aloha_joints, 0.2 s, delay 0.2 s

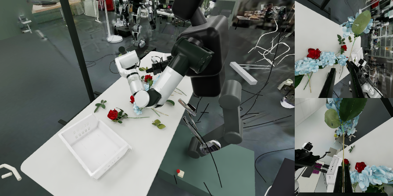R joints -12 -40 32 -109 -50 1 -53, 368 -66 244, 73 66 -19, 21 -48 -85, 2. L joints -37 40 -7 -117 68 73 40, 397 84 341, 34 -68 -65, 4 -68 74, 31. Camera -157 845 880, 38 -65 -66, -87 -50 -1
[-0.640, 0.696, -0.116, -2.034, 1.180, 1.282, 0.691, 0.36, -0.218, -0.696, 0.556, -1.911, -0.867, 0.018, -0.927, 0.02]

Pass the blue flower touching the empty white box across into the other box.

[-0.640, 0.696, -0.116, -2.034, 1.180, 1.282, 0.691, 0.36, 0.099, -0.644, 0.346, -1.800, -1.225, -0.356, -1.261, 0.00]
